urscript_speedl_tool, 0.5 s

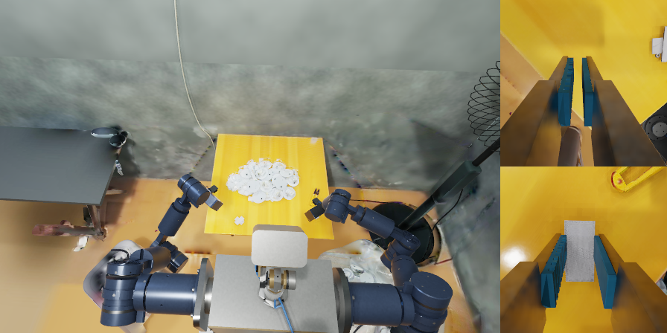R 302 1268 589, -13 97 21, 85 0 52, 20. L -162 1215 630, 24 94 25, 72 0 -70, 6. Camera 1312, 0 83 56, 100 0 0

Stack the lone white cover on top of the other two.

speedl(in_tool([0.109, -0.231, 0.006, 0.06, 0.14, -0.19]), a=5) # right
rq_move(217) # right
speedl(in_tool([0.000, 0.000, 0.000, 0.00, 0.00, 0.00]), a=5) # left
rq_move(237) # left
